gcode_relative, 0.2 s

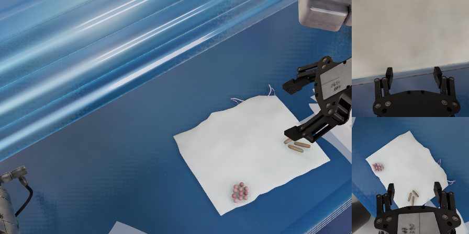R 381 -124 88, 42 48 -77, 76 -65 0, 68. L 569 235 119, 96 -13 -26, -13 -99 0, 70. Camera 172 210 563, 48 -34 -81, -57 -82 0

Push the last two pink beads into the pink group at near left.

M2
